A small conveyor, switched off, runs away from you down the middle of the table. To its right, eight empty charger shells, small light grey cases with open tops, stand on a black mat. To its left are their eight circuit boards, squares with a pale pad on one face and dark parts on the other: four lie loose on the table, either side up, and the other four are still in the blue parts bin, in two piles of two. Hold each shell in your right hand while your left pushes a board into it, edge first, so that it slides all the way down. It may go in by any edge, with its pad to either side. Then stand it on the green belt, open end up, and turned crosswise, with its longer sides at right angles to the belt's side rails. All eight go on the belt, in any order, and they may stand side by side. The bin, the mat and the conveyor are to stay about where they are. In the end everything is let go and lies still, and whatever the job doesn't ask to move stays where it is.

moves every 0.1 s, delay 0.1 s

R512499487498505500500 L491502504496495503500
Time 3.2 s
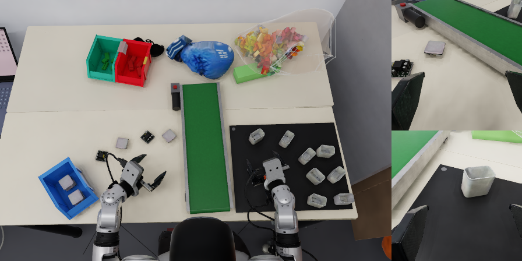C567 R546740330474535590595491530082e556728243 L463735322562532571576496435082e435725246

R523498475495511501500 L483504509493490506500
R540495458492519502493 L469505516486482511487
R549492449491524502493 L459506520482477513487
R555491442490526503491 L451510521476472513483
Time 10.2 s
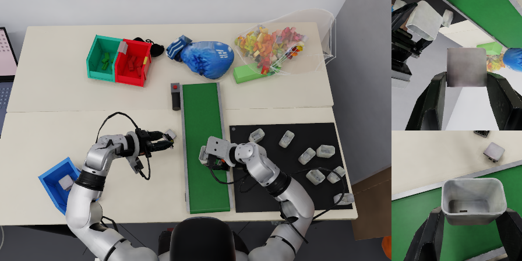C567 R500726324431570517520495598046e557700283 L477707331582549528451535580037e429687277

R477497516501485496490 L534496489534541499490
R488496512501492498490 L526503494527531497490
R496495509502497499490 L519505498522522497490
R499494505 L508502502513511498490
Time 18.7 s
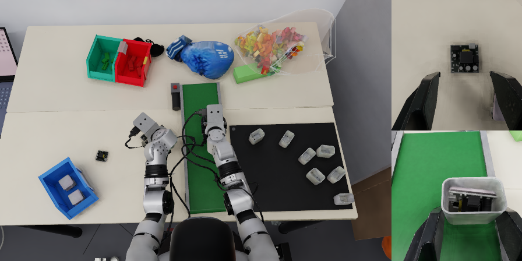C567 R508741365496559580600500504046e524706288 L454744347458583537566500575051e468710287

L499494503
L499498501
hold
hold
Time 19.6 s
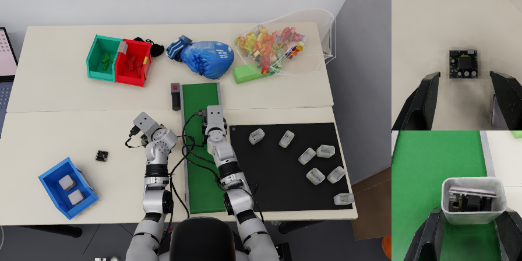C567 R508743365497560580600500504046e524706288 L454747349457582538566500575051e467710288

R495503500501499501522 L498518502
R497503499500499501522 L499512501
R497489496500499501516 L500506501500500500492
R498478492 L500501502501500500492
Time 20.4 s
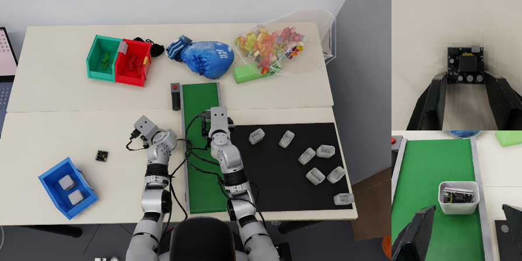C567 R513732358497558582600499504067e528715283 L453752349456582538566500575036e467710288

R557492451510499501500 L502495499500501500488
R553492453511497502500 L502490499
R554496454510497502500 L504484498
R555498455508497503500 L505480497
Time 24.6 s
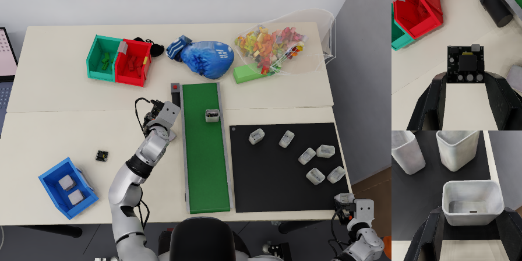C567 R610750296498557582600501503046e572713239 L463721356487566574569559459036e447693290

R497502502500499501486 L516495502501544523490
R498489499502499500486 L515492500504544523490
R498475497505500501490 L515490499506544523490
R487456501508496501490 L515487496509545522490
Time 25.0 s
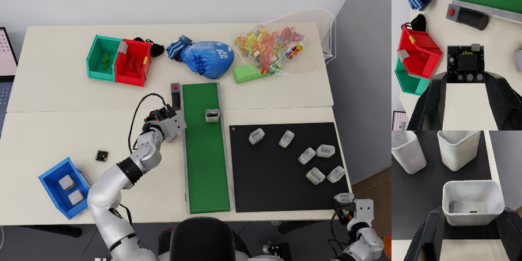C567 R610749295497558582600500503046e572712236 L466720356508564576520574436036e439685286

R475444506511491501490 L516485495511545522490
R452453515507483500490 L516484492513544521490
R436467522503477500490 L516483491515544521490
R426481524499474499490 L512482489517543520490
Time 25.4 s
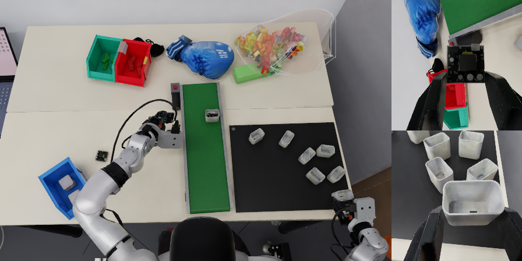C567 R596734298483552584598499520046e572709230 L472717352533560573466579449036e434681282

R424488524497473498490 L511481487518543519490
R423491522496473497490 L510481483520542517490
R424493521496473497490 L509482481522542516490
R424494521496473497490 L509483478523541515490
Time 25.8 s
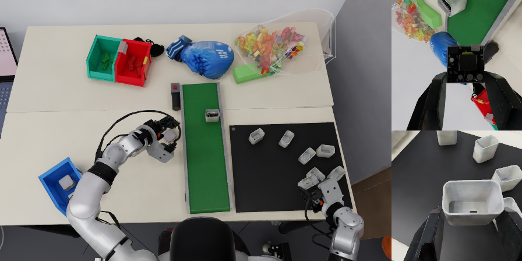C567 R570730307459557571586497552046e574708234 L476713346556556562432573496035e432679279

R425496520496473497490 L508483478524541514490
R425498519495474496490 L508483478526540512490
R426499517495474496490 L509483479527540510490
R427501516494474495490 L511484480529539508490
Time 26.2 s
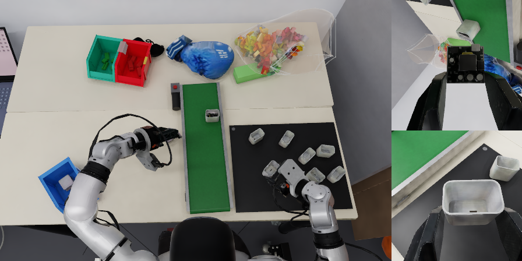C567 R546727315443561555566494575046e575706247 L478710338572553545430557544035e432677279

R428503516494474494490 L514485481530540506490
R430505516494474494490 L516486484532540503490
R432507517494475492490 L517490485532540502490
R436506518496476492490 L518493489531537499490
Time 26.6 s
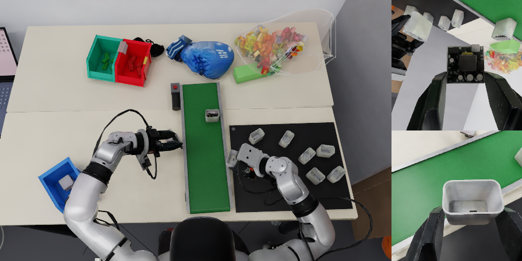C567 R518725321431565532537494593046e568703270 L484709330585548522461530587035e432678279

R438504519497477491490 L517494493530533497490
R450503518499481493490 L514495498524525496490
R460500516500484494490 L511494502519518495490
R480499511501492497490 L505492504512509495490
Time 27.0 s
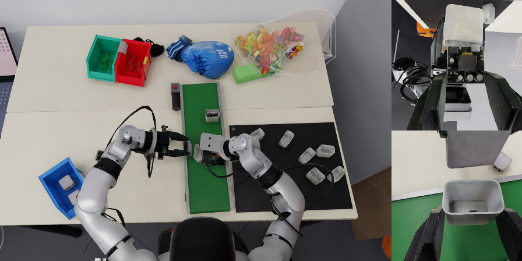C567 R495726327431572508507496600046e552700287 L491710326590544498502501600035e436682283

R492496507502496499490 L500491505507502496490
R498495504 L498490505503499496490
R497493503 L498491505502498497490
R497492503 L499491505502498496490
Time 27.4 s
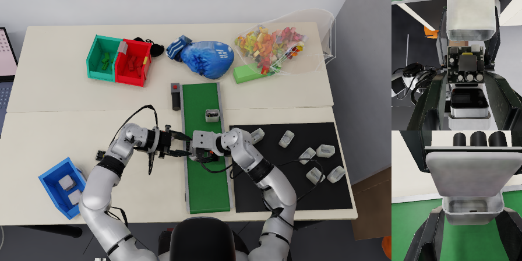C567 R494728328432573505504496600046e548698289 L492710326590544496506497600035e437683285

R496492502 L499491505502498496490
R497493503 L499493504501498497490
R498495502 L499495503
R498496501 L500498502
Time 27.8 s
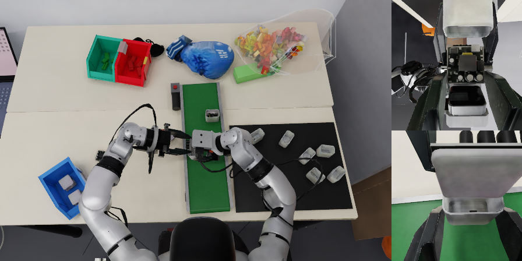C567 R493726329432573506503495600046e547698289 L491708327591541498505495600035e437683285

R499498500
hold
hold
hold
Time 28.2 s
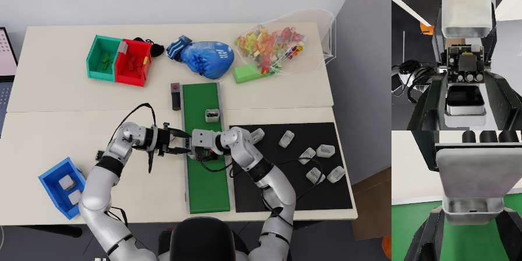C567 R493726329432573506503494600046e547698289 L491708328591541499504495600035e437684285

L500503500
L499507501
L500508502
L501509502
L503508501
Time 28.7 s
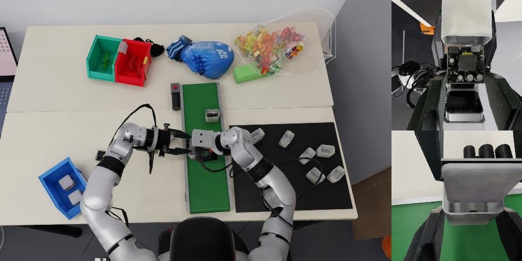C567 R493726329432573506503494600046e547698289 L492710328592540498504496600035e438685285

L504508501e505494503
L503508501e505493503
L502509501
L501512501
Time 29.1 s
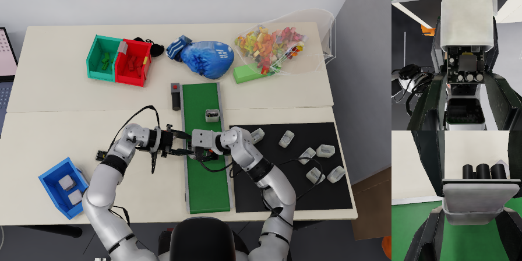C567 R493726329432573506503494600046e547698289 L493712328592540498505495600035e439684286

L500514501
R498498500 L500514501
R497497500 L499515500
R497497499 L499513500498499503490
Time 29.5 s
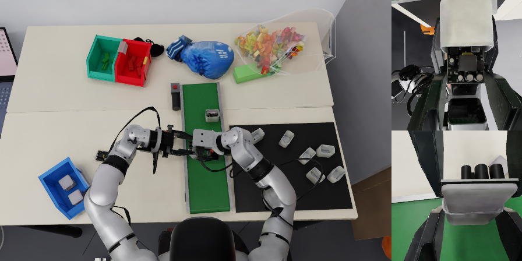C567 R493726329432573507503493600046e548698289 L493715328592540498504495600035e440685287

L499506499e503497502
R501502499 L499502501e503495502
R501502500
R501502500 L500502501
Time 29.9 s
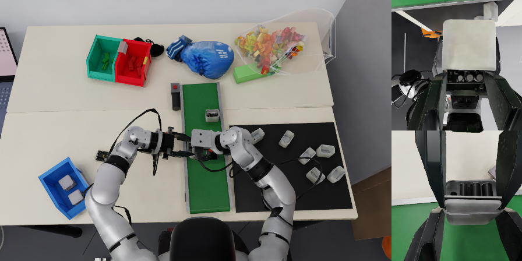C567 R492725329432573507502493600046e547698290 L493716328591540497505496600035e440685287

hold
hold
hold
hold
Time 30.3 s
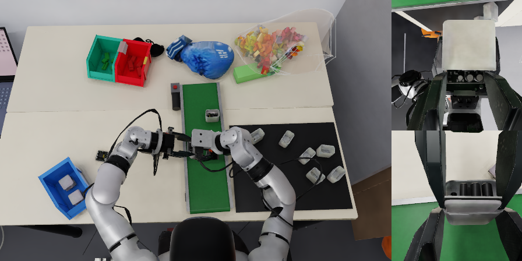C567 R493725329432573507503494600046e547698289 L494717328591541497505496600035e440685287

hold
L499500501500500500516
L499500501500500500516
L499500501500499500511
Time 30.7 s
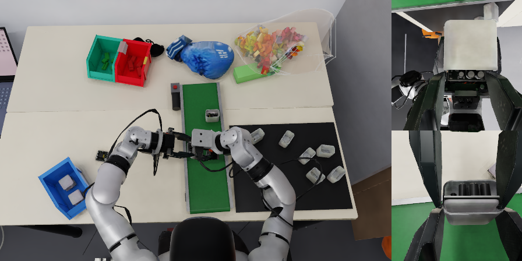C567 R493726329432573508505493600046e547698289 L494717327591541496506496600048e441685287

R499500498 L498499503
L500500498
L502499497
L501499498
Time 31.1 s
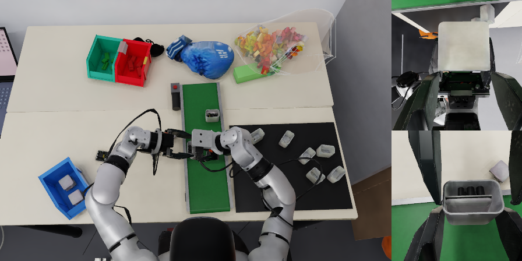C567 R493726329432573506503494600046e547698289 L493717329591541499503495600050e440684287

L491495499492496500500
L479491501484491501500
R504499507500507508490 L471494505473480502500
R506499513501513516490 L469500508465471503500
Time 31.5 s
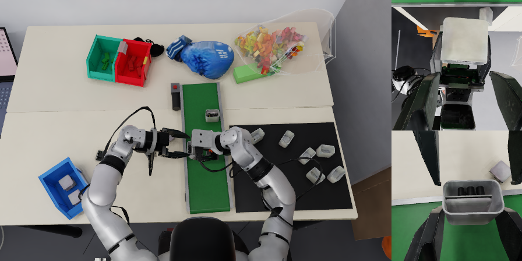C567 R493726329431572507504494600046e548700288 L487714329590543502493511599050e438682285

R510495522504523527490 L474511510461464503500
R512490530507530532490 L479518511461460503500
R516487535510539530490 L484523510461460501500
R517484538511544525490 L487523510461460499500
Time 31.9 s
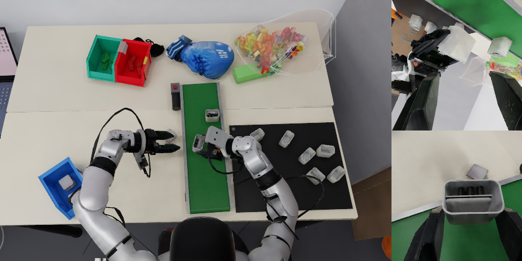C567 R497728338419546537540498591046e550710282 L479719334583551522450549571050e436679283

R518485535507548513490 L489522510461460496500
R520489533501551503490 L489520509460460493500
R520495527491550495490 L490517508461460490500
R521502522484549492490 L491514508462461488500
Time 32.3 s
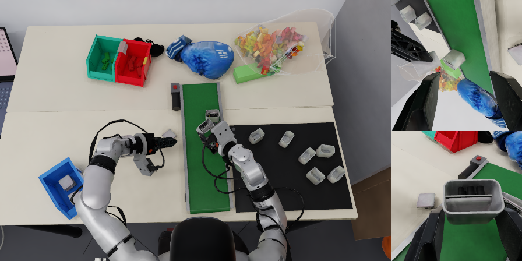C567 R502725350451538579585502552046e542718279 L475727337571561534432572512050e437681284

R520509517482543492490 L492512508463461486500
R520520513481539493490 L493512508463460485500
R519530508487526494490 L493512508464459484500
R512533504493514495490 L493513508465458483500
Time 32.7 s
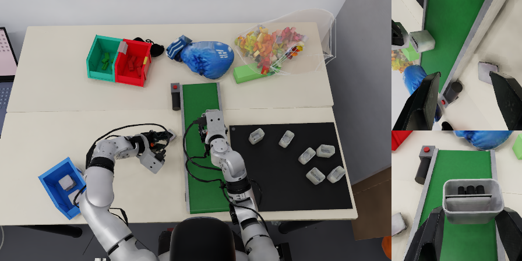C567 R505727354487555583599503513046e528716283 L473731340564566538449574457050e437684285

R507528502499506496490 L491515507465458483500
R499521501501501497490 L491516507465458483500
R497515500502499498490 L491515507465457483500
R495511500502498498490 L492514506466457482505e501508501
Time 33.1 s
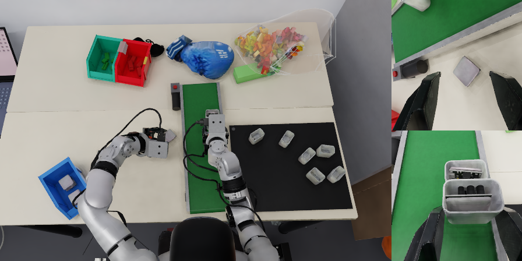C567 R509739355497560580600502502046e526718281 L469736343556572542502549413050e436686284

R496508501503498498490 L493515505468458482505e503509502
R496507500502498498490 L494513505471460483500
R496505500502498498490 L495509505475464485500
R496503500502498498490 L492509504478467487500
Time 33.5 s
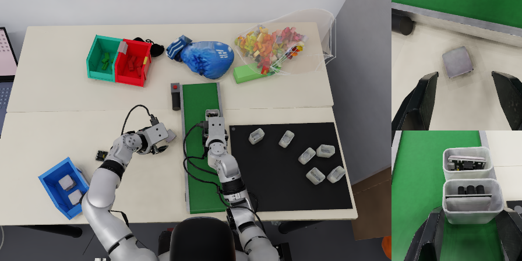C567 R509742355497559581600502502046e526719280 L468740345550576541551513415054e438688285

R496501500502498498490 L494506502486480492500
R496500499501498497490 L496503501494490496500
R496500499501498497490 L497502500498497499500
R496500499501498497490 L499501499
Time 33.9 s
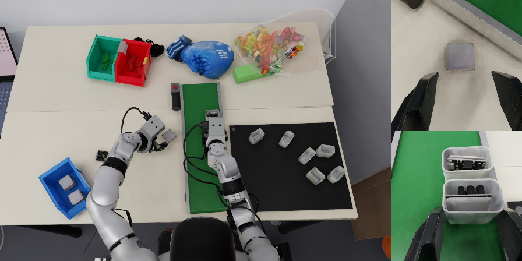C567 R509742355497558581600502502046e526719280 L467741346548577541565500424054e440689286

R496500499501498498490 L498501499
R496500499
R497500499
R498500499
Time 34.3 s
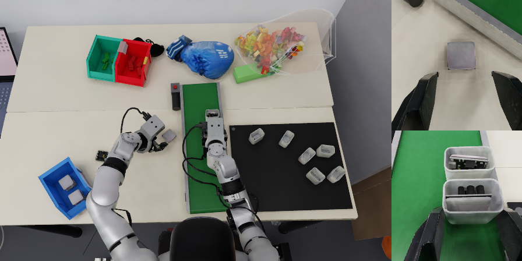C567 R508742355498557582600500503046e526719280 L466742346548577541566499425054e440689286

hold
hold
hold
hold
